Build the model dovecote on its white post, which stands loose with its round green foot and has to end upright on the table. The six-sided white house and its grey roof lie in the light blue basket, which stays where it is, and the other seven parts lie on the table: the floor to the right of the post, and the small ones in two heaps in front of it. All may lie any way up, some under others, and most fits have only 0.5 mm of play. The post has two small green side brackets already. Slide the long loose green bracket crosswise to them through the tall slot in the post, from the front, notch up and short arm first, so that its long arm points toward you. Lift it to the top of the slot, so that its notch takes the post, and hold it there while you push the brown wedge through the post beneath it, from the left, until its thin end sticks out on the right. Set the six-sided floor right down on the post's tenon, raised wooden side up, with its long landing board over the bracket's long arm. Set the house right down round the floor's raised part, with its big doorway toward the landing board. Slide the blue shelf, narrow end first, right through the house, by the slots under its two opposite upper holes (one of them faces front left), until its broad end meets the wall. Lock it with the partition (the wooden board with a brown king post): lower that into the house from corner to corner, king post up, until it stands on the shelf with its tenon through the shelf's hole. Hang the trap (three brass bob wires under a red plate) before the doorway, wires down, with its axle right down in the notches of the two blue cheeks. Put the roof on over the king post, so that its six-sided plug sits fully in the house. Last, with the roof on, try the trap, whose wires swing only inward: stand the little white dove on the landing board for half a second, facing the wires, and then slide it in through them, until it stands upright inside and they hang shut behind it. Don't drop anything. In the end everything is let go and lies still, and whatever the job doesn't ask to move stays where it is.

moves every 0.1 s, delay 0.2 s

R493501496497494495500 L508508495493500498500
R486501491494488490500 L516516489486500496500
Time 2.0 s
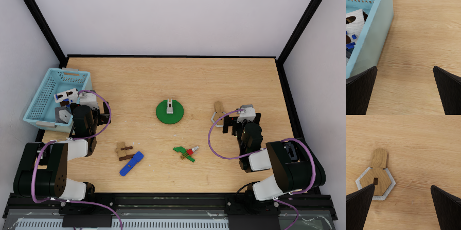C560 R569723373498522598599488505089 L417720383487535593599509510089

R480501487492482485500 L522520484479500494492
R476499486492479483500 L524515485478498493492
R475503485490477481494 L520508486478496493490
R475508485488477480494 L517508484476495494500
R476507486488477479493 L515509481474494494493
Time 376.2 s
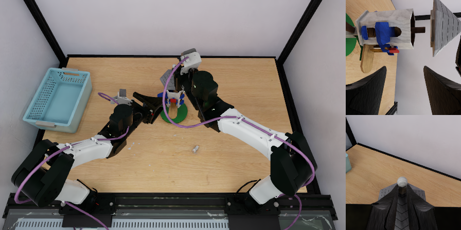C560 R502666391456501590590499544012 L491692374553515583521402505059

R499499499503499501490
R498497499504499502490
R498497499504499502490
R498497499503500502490
R498497499
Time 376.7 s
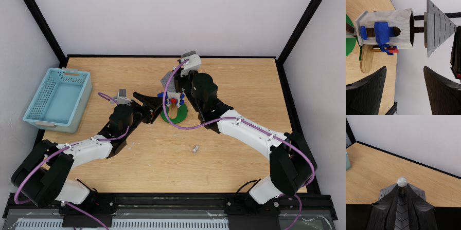C560 R502668390456502590590499544012 L491692374553515583521402505059

R498497499
R498497499
R498497499
R499497500
R499497500
R500498500
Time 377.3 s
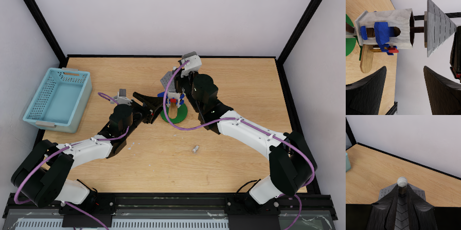C560 R502668390456500590590499544012 L491692374553515583521402504059

hold
hold
hold
hold
R500501500
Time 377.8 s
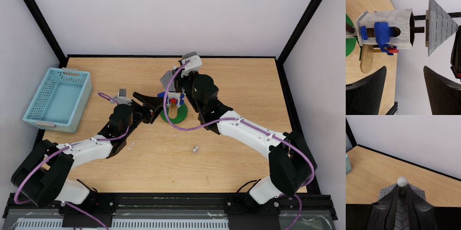C560 R502667390456499590590499544012 L491692374553515583521402504059

R500503500
R500504500
R500505499
R500505500
R500504500501500501490
R499504500
R499503500
hold
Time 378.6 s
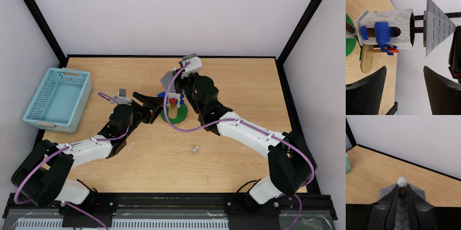C560 R502669390456498590590499544012 L491692374553515583521402504059

hold
hold
hold
hold
hold
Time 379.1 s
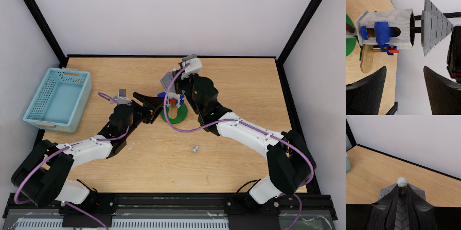C560 R502669390455498590590499544012 L491692374553515583521402504059

R500502500
R500504500
R500505500
R500507500
R500507500
R500507499
R500506499501500499490
R500506500
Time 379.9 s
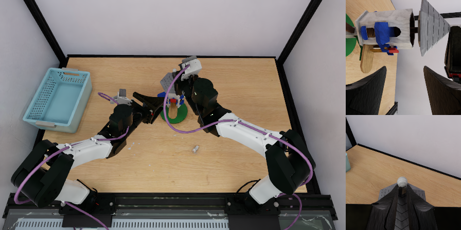C560 R502671390455498589590499545012 L491692374553515583521402504059

R500506500
R500507500
R500505500
R501502500
hold
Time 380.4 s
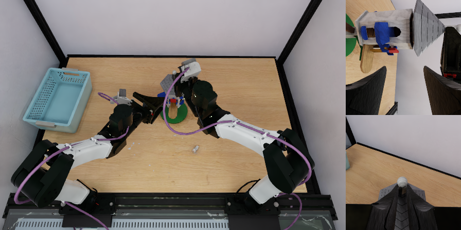C560 R502673390455498589589498545012 L491692374553515583521402504059

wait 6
R501501501
hold
R501502501
R500503501
R500504501
R500504501
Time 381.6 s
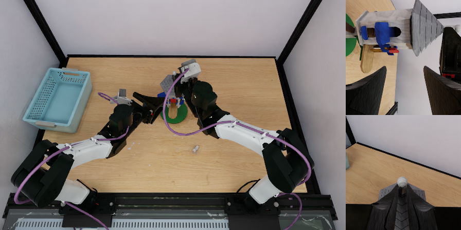C560 R502674390455497589589498545012 L491692374553515583521402505059

R500505501
R500505501
R500505501
R500504501
R500504501
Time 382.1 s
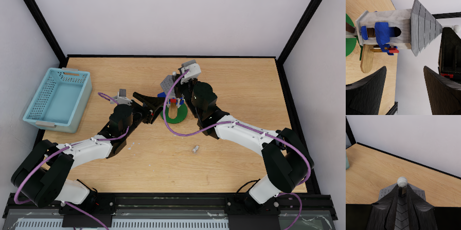C560 R502674390455497589589498545012 L491692374553515583521402505059

R500504501
R500504501
R500504501
R500504501
R500502500
hold
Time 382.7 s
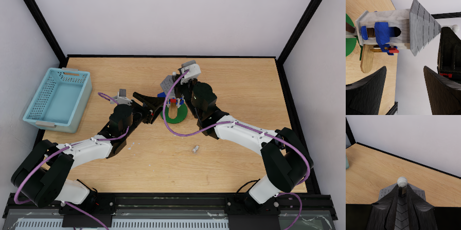C560 R502675390455497589589498545012 L491692374553515583521402505059

hold
R501500500500500499519
R501500500500500500519
R501500500500500500518
hold
R500502499
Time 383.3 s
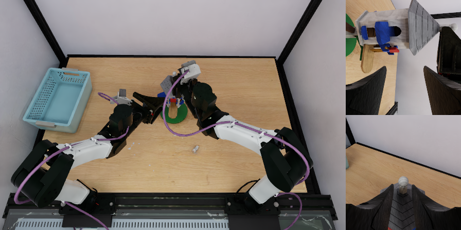C560 R502675390455496589589498545029 L491692374553515583521402505059

R500503499
R500502499
R503502494 L500502496504502507500
R505501489 L500503493509504514500
R510498478 L499505490513505519500
R514489469 L499504488516506522500
R517494462494504501500 L499504488517507523493
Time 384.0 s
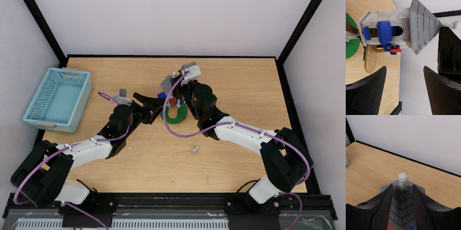C560 R502677389455498589589498545030 L490693373553516583527404501059

R518504461487507502500 L499504489518507524493
R515513472485508501500 L501501491514506519495
R516530476479510500508 L502502490514506519500
R518541477475512500508 L503503488515507520500
R518546475471514500510 L502505486516508523494
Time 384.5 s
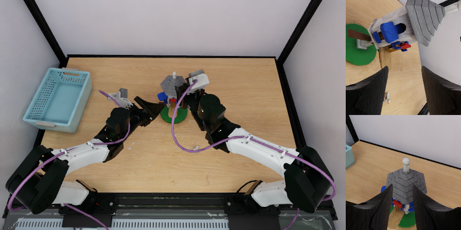C560 R507672376458500591591502542031 L488695370554515583549414484052

R519543473470515502505 L501506486517508524494
R520540476470516503507 L500504487518508524492
R519535478471517503500 L500505487518508525500
R518530480472518504507 L501506487518508525494
R518530481472518504500 L501506487518508526500
